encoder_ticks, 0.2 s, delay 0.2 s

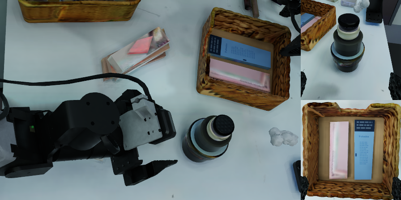R joints 19 84 71 -65 -18 -55, 260 -253 166, 9 35 -93, 97 -25 0, 93. L joints -80 80 25 34 1 1, 63 16 136, 13 -92 -36, -99 -14 0, 93. Camera -123 198 733, 37 -25 -89, -10 -97 23
2269,3000,2859,1306,1848,1425,93,1140,2954,2328,2436,2060,2064,93

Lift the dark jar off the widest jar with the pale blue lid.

2269,3000,2859,1306,1848,1425,94,1133,2955,2330,2483,2042,2055,94
